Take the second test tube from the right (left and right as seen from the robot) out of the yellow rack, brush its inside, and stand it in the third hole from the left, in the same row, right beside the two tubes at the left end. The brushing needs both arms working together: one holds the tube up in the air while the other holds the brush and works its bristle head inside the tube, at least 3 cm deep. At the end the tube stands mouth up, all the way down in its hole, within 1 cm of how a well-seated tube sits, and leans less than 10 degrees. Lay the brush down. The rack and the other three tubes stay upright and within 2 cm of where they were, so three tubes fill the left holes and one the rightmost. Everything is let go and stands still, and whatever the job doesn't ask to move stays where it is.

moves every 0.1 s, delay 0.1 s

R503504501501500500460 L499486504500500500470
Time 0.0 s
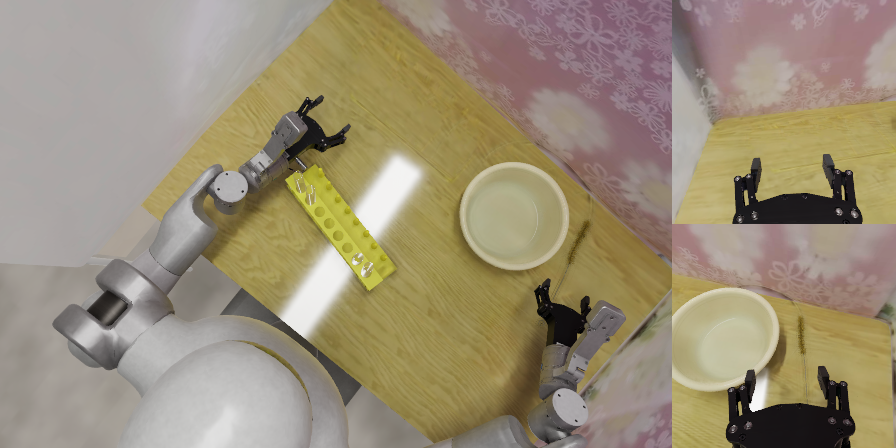C584 R615757241535560572591499458071e531750153 L507758330571528565567502426071e404747232

R507508502501501500460 L498471508500500500470
R507510502501501500468 L498465510501500499480
R508509503502501499487 L500466500501504499495
R509511503502501500495 L501465490501507499500
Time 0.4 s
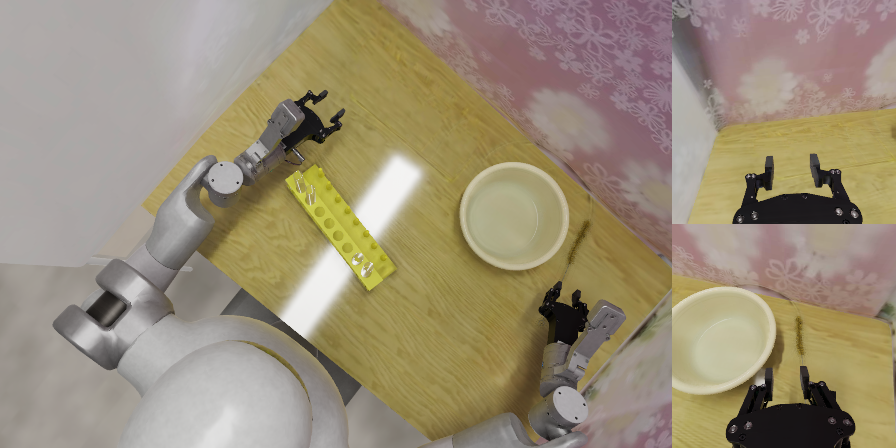C584 R618761242536558573590499457027e530750155 L506747331572529563565501424042e404747235

R506509503 L500475492501505499500
R506508502501501500500 L503490482501507499500
R507509503 L505499470500512499500
R506509503501501500500 L504502470500511500500
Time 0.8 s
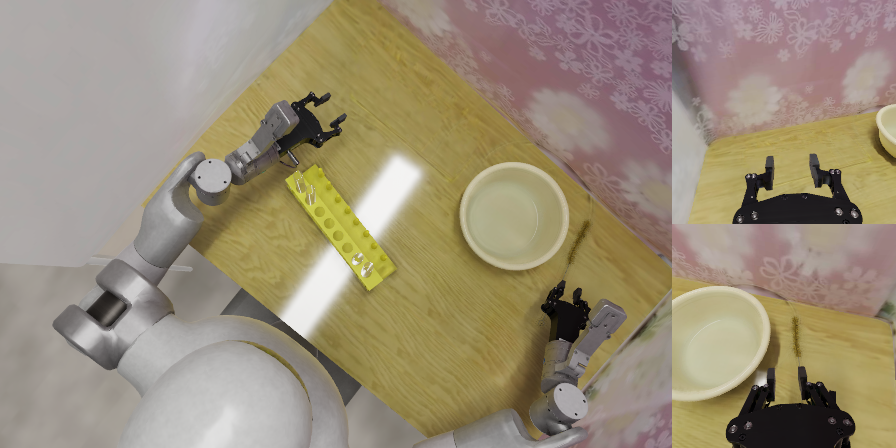C584 R620765243536558573590499456026e529751156 L507740325579527555557501418041e401746236

R506508503 L503502471500510500500
R506510503502501500500 L504502466500512499500
R506509502 L503502470500511499500
R506510502 L502503470500511499500
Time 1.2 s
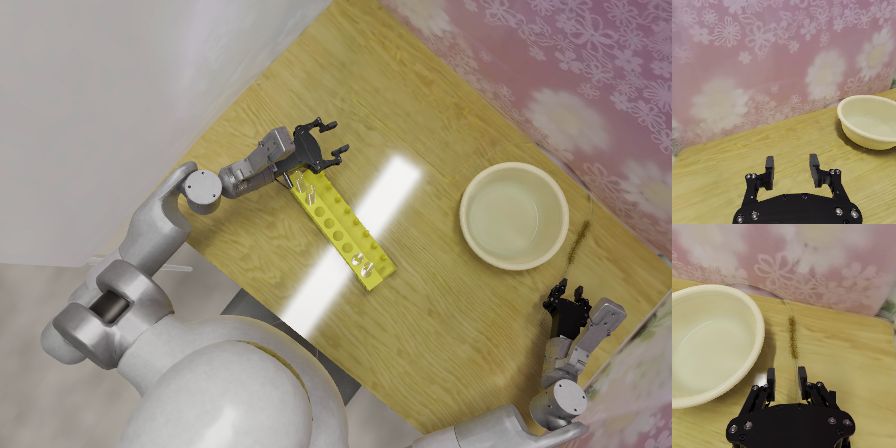C584 R622770244537556574589500455026e529751158 L509741311588525540541500409041e393741233

R507510503501501499500 L502502466500512499500
R506509502 L501503471500510500500
R504510502 L500502471500510499500
R506511502501501500500 L500501466500512499500
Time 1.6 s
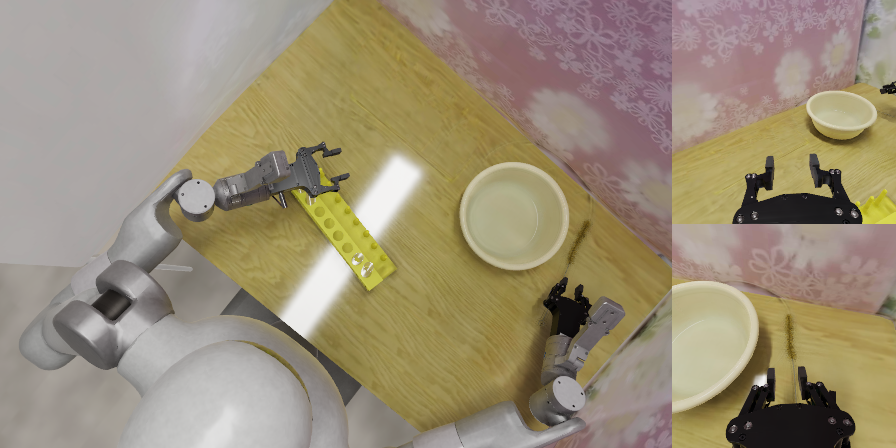C584 R625774244538556574589499454026e529751159 L510741298594523525526500403041e387736232

R505510502 L500502470499511500500
R504510502 L500503470500510499500
R505510502502501500500 L500504466500511499500
R505510502 L499507467499511500500
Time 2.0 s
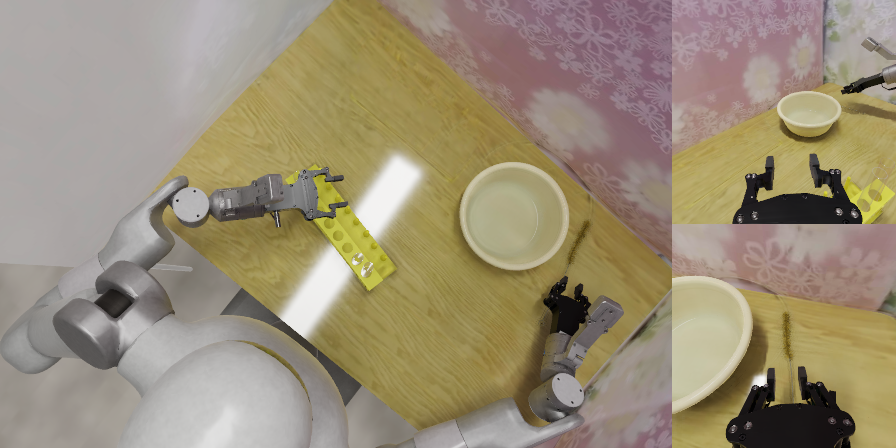C584 R626778245539555574589499454026e529751160 L510741286597522512512500401041e383733231

R504511502e505499497 L499507468500511499500
R505510502e506499496 L499508468500511499500
R505510500 L499509470500510500500
R503506500 L500506482500506500500
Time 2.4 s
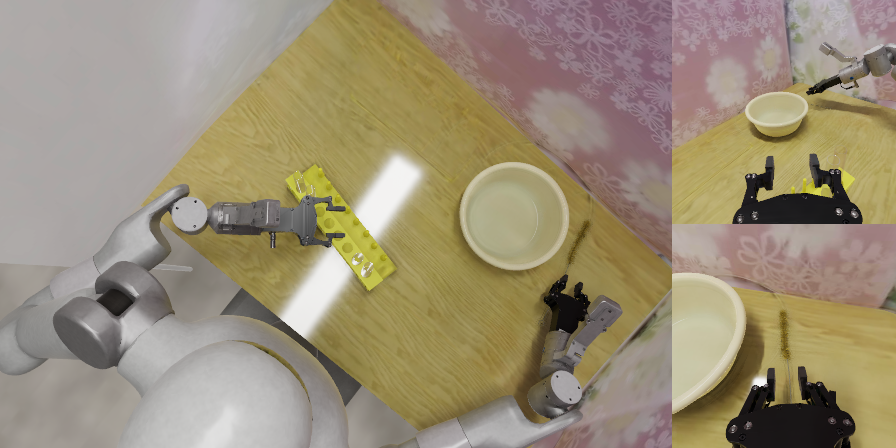C584 R628782245539554574588500453026e530751160 L509744273598520496496500400041e379729231

R502504502 L500506485499505500500
R502504502 L500506484500505500500
R502504501 L499506485500505500500
R502503501 L499504487500504500500
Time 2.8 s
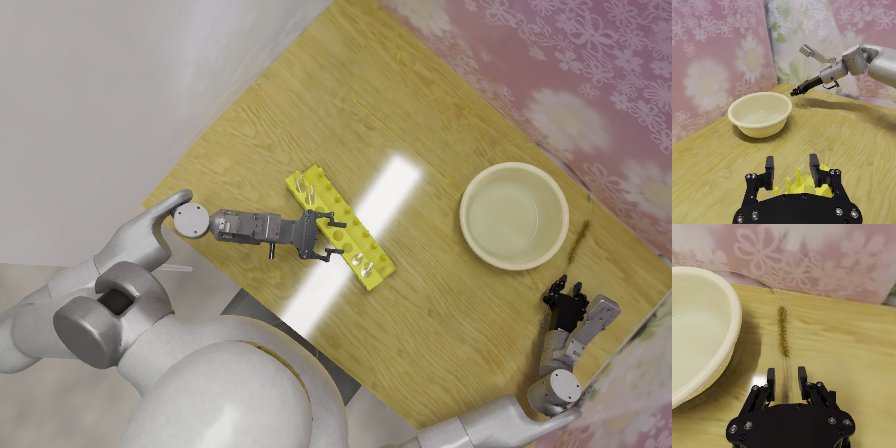C584 R629785246539554574588500453026e531751160 L509746265597520488488500401041e378728231

R502502501 L500504490500503500500
R502501501 L500503491500503500500
R502501501501500499500 L499503493
R502501501 L500503494500502500500
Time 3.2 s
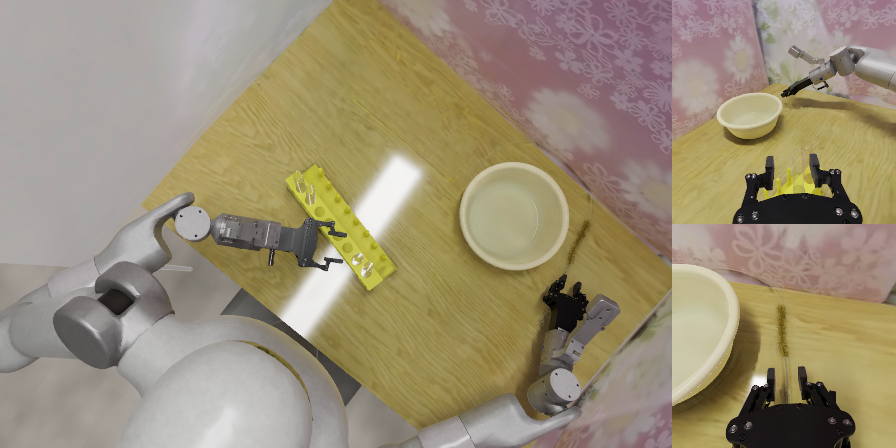C584 R629786246540554575588500453026e531751161 L509747262597519485485500401041e378727232

R501502501 L500503493500503500500e498498506
R501502501 L500502494e497498506
Re503499496 L500501496
Re503499495 L500501497
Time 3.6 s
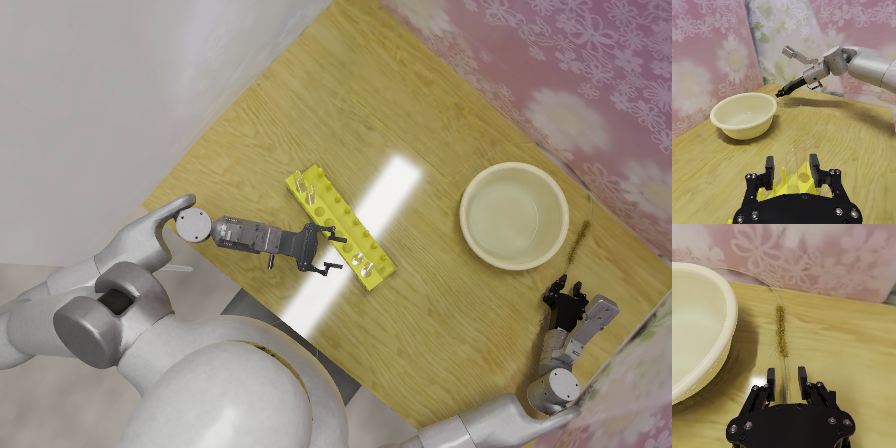C584 R630786246540553575588500453026e531751161 L509748260597519482482500402041e377727233

hold
hold
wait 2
R501502501 L502502500500501500500
R501504502 L503503500
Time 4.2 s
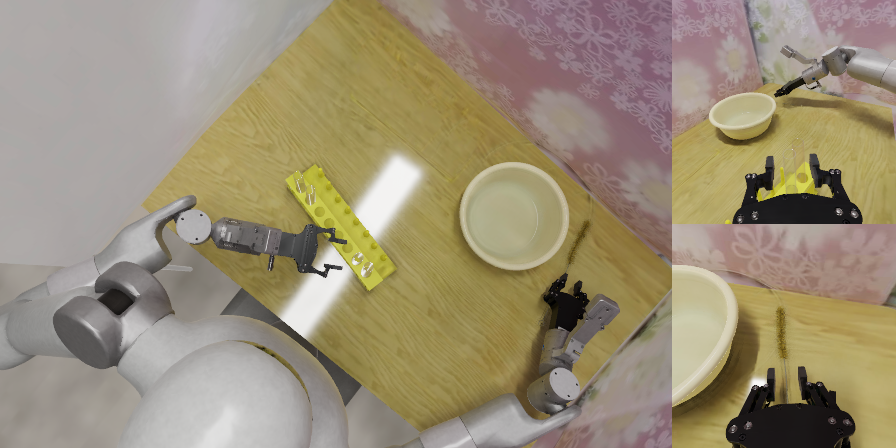C584 R630787246540553575588500453026e532751160 L509748260596519482482500402041e377727233

R502503503 L504505500500502500500
R502502504 L504505500
R502502505 L504505501
R502501505 L503504500500501500500
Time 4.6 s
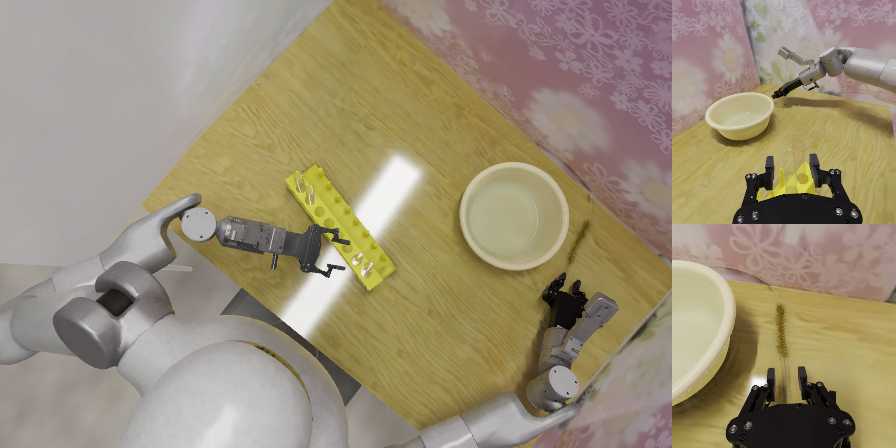C584 R630789247540553575588500453026e532751160 L511750259596519480480500402041e378728235

R502501504 L504504500
R502502504 L505504500500502500500
R502503504 L505504500
R502503505 L504504500
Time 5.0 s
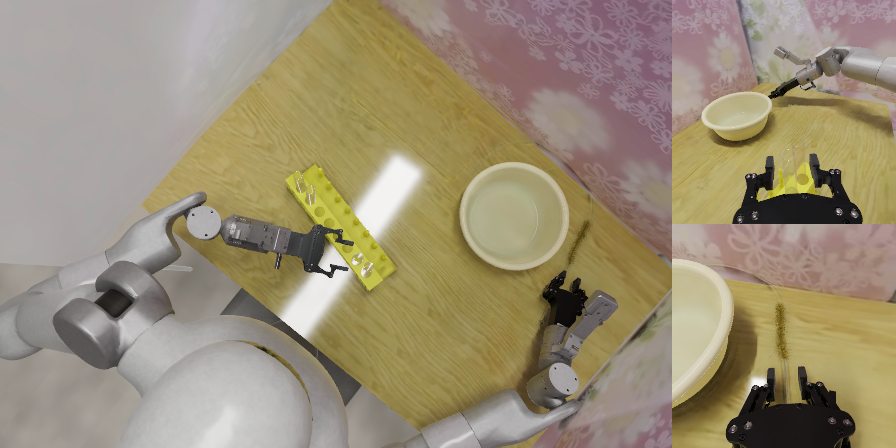C584 R631790248540553575588500453026e533751161 L513751259596519478478500402041e380730236

R502503505 L504504500500501500500
R501502504 L504503500
R501502504 L505503500
R501503504 L505503500
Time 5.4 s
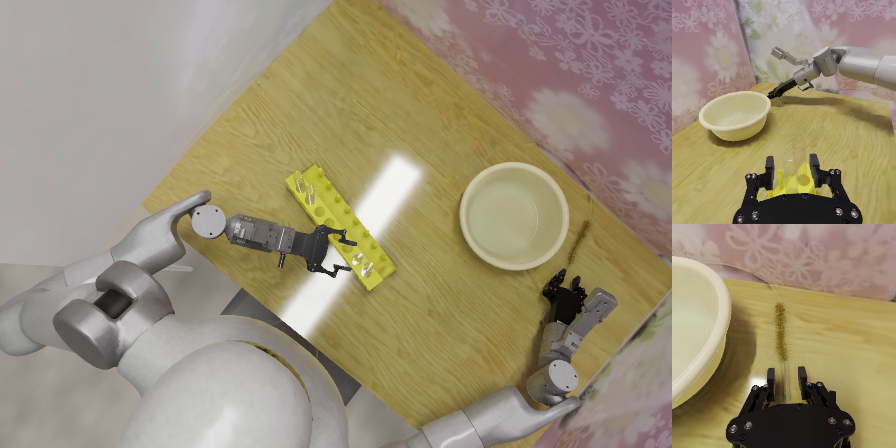C584 R631792249540553575588500453026e534751162 L514753259595520477477500403041e381732237

R501503504 L506502500499501500500
R501503504 L506503500
R500503503 L506502500
R500503503 L506502499
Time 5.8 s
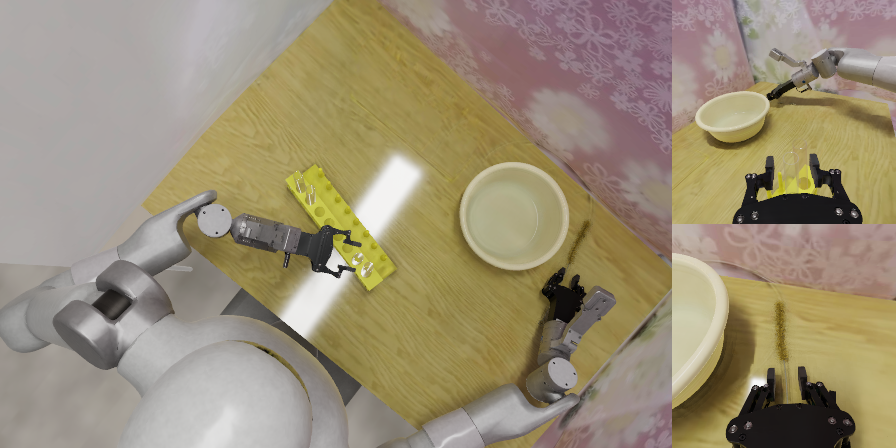C584 R632794250540553575588500453026e534751163 L516754259595520476476500403041e383733238

R500504503 L506501499
R500504503 L506501499
R500504502 L506501500
R501502502 L505501500
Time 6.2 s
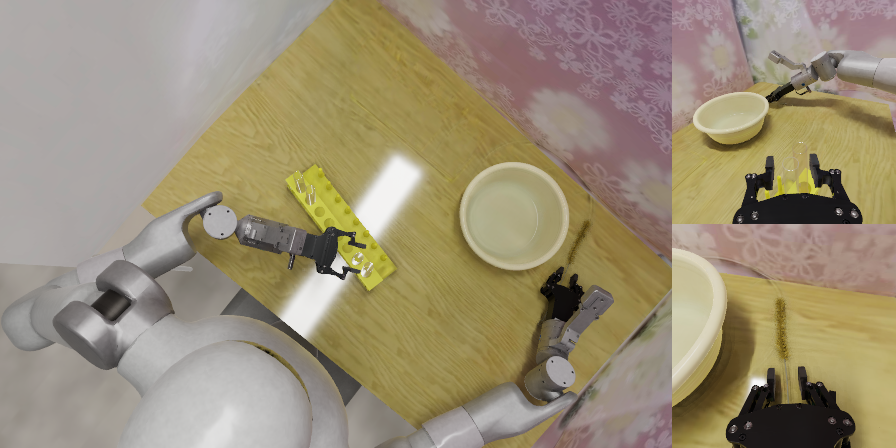C584 R632796250540553575588500453026e534751164 L518754258595519476476500403041e385735239

R501502502 L503500500
R500501502
R500501502
R500502502
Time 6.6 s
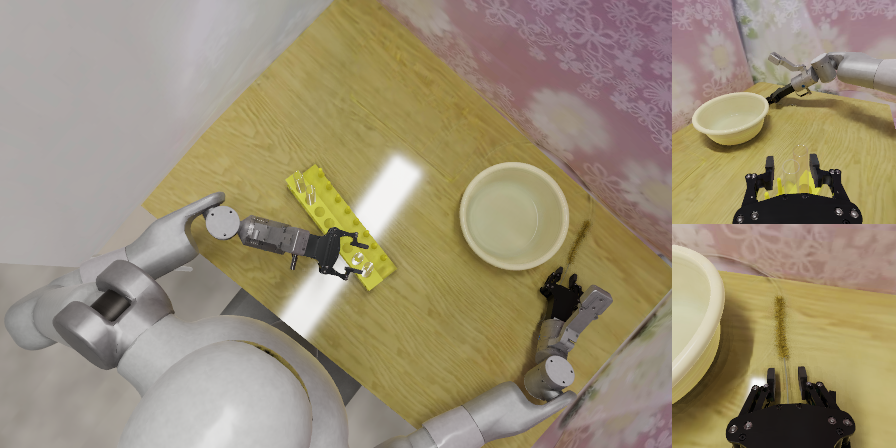C584 R632797250540553575588500453026e534751164 L519754258595519476476500403041e385736239

R500502502
R500501502
R500502501e502499497
R499503501e502499497
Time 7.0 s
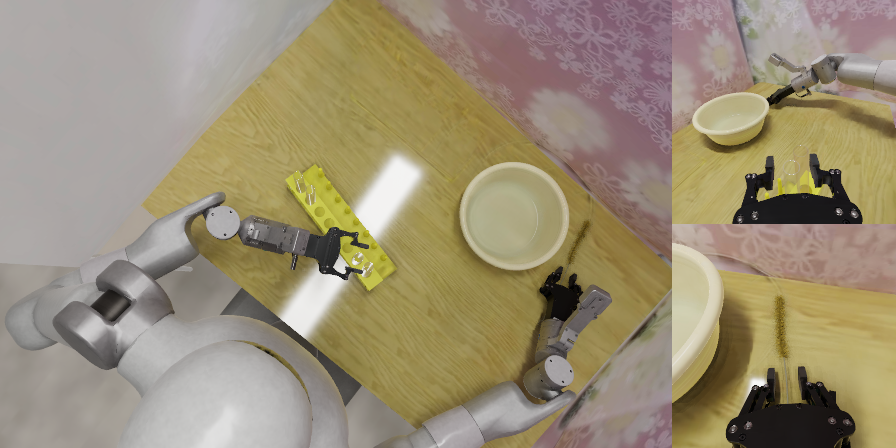C584 R632797251540553575588500453026e535751164 L519754258595519476476500403041e386736239

R500503500
R500504499
R500500500
hold
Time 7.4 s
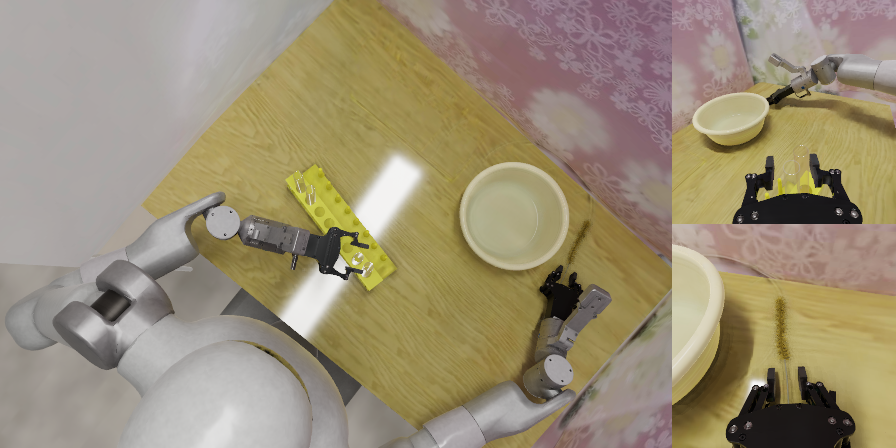C584 R632797251540553575588500453025e535751163 L519754258595519476476500403041e386736239

hold
hold
hold
R500500500500500499474 L500500500500500500460
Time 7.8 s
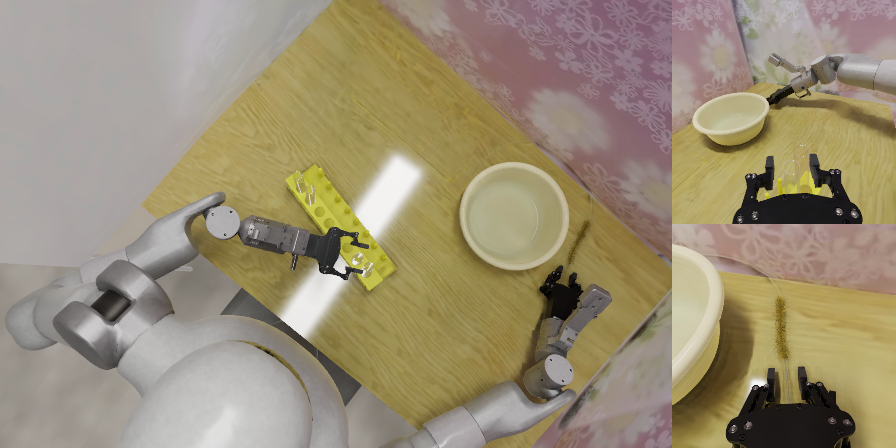C584 R632797251540553575588500453025e535751163 L519754258595519476476500403041e386736239

R500500500500500499474 L500500500500500500460
R500500500501500500486 L500500500500500500473
L500500500500500500484
L500500500500500500484
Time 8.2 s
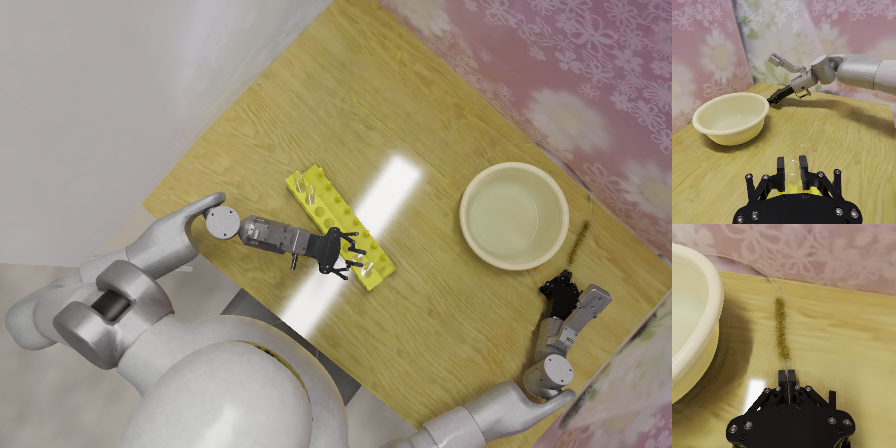C584 R632797251540553575588499453002e535751163 L519754258595519476476500403017e386736239

L500500500500500500484
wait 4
R500496501 L500495500
R500491501 L500491500
R500482500 L497475503498500497490
R500476500 L494462506496500495490
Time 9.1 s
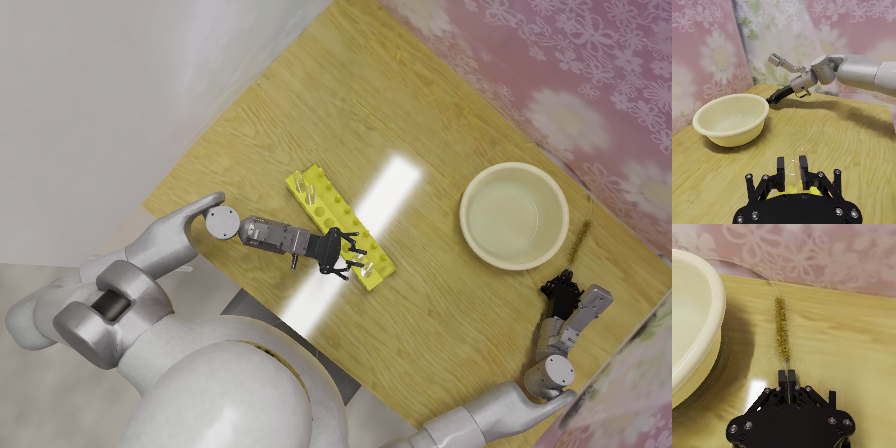C584 R632794251540553575588500453002e535751163 L519750258596518476476498403017e385735239

R500473499 L490458509495500494490
R500473499 L488459510494500493490
R498474497 L492463511499500495490
R495474497501499500498 L497465511504501496490
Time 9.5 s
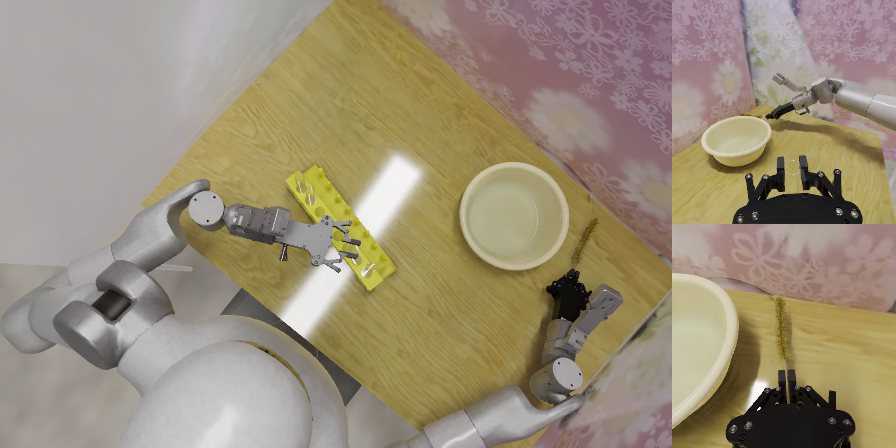C584 R631784251540552575588500453002e534751161 L516733262597508476476493403017e384735240

R491476495501498501498 L510480508511501496490
R488478493501498501498 L520497506517501497490
R484481491502498501498 L524504503518501497490
R480484490503498502498 L525505503519501497490
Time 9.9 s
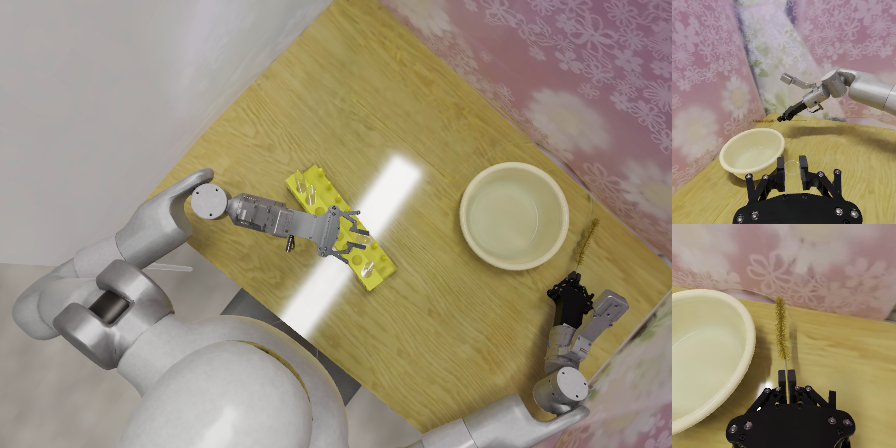C584 R627776249537551577589503455002e533751158 L521729265597508476475512404017e388737245

R477489490503498503498 L525505503518501498490
R476492490503498503498 L525504503518501498490
R475493489503498503498 L525504503518501497490
R475493489503497503498 L525505503518501497490
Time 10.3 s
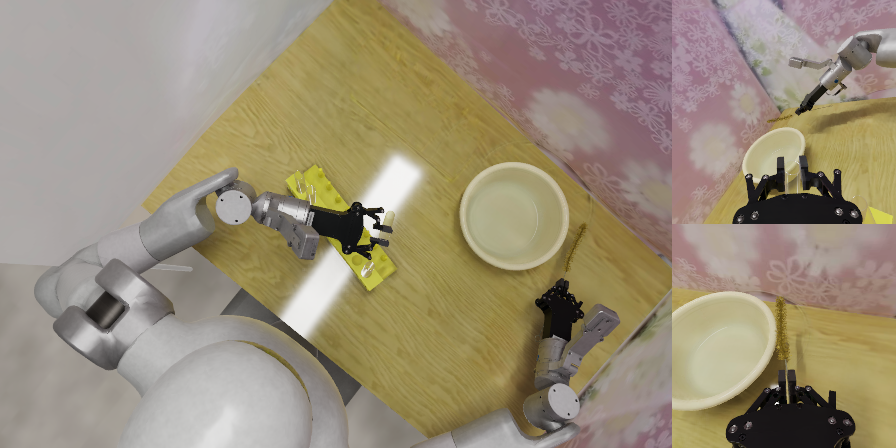C584 R616770245532548581591509459002e526751153 L532733267597512479476542412017e396741253

R475493489502497503498 L525505503518501497490
R475493488502498503498 L526505503518501497490
R475493489503498503498 L526505503518501498490
R475494489503498503498 L525505503518501498490
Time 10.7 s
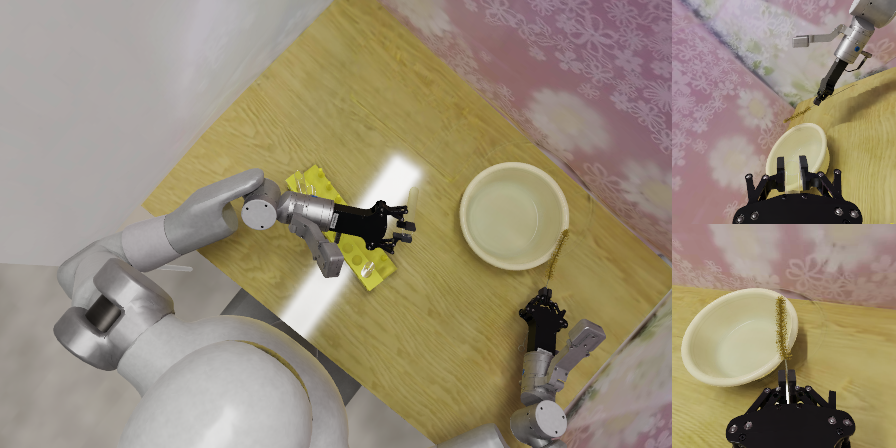C584 R606767241527546585592515463002e519750148 L543736269597514482477565427017e404744258

R475493489503497503498 L525504503518501497490
R475493489503497503498e485493481 L525505503518501497490
R476493488503498503498e485492480 L525505503518501498490
R476494487502498503498 L525506503518501498490
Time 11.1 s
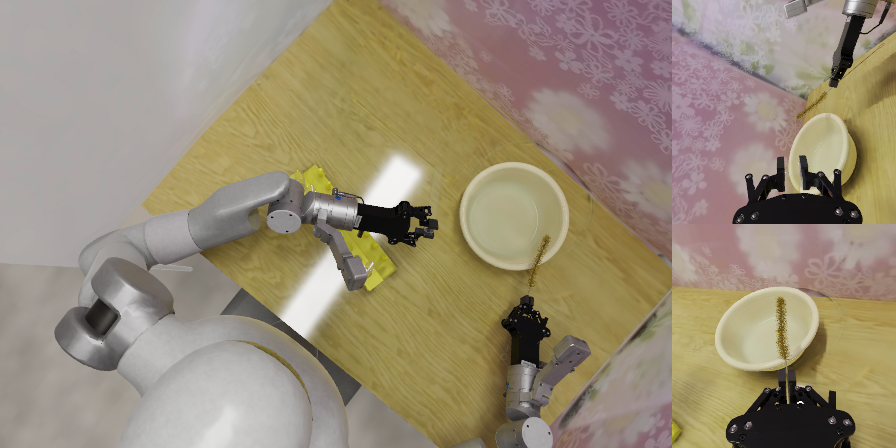C584 R596763237521542588592521467002e512748143 L553739270598516485479583448017e413745263

R475493489502497503498 L525505503518501497490
R475493490502497503498 L525506502518501498490
R475493489503498503498 L525506502518501498490
R475493489503498503498e483487480 L525505503518501498490
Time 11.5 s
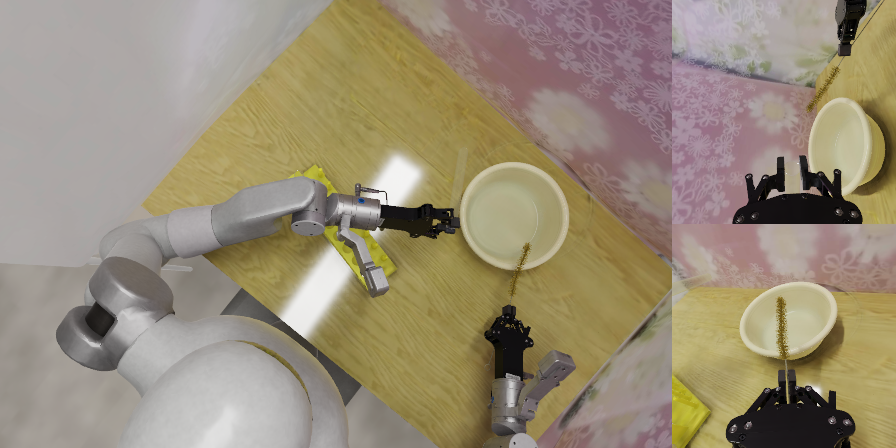C584 R586760233516539591592527472003e505744137 L563742272598515489482595473017e422746267

R476493492503498503498e487486479 L525506503518501498490
R476494495502497502498 L525506503518501498490
R477493502502497503498 L525506502518501498490
R479493507503497503498 L524505502517501498490
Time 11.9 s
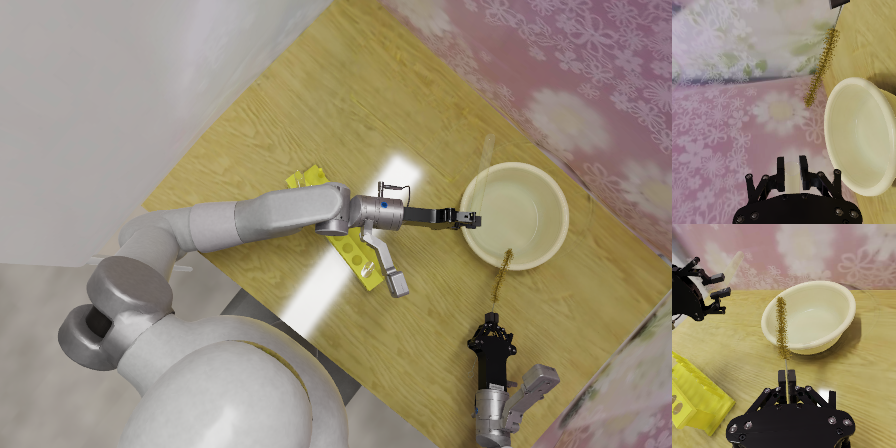C584 R577757232512536593592532476003e500740132 L574744274599515493485599500017e430745270

R487495505502498502498e500494490 L515504501510501499490
R492496507e505494488 L512503501508501499490
R492498508500498500498 L513504502510501499490
R491496509 L513503501510501499490
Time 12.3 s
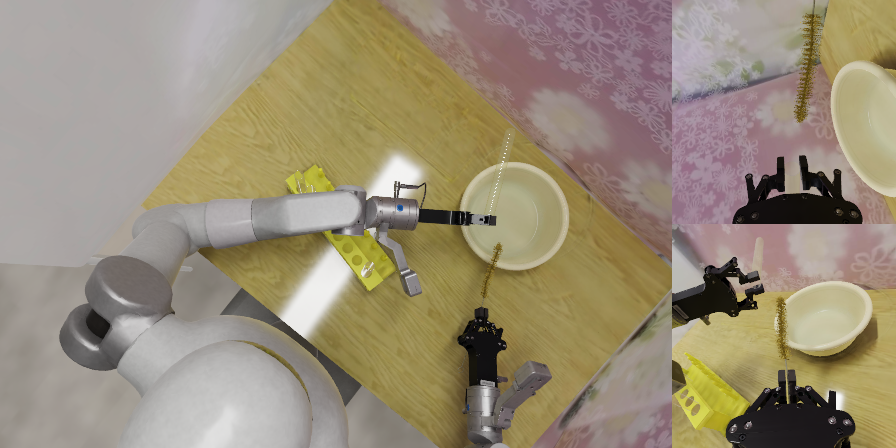C584 R573755235509534594592534479003e499739130 L580746275599514494487598516017e436744272

R494497507501499501498 L511502501507500499490
R496497507e507499495 L506501501503500500490
R498497508e509499494
R497498507500498500498
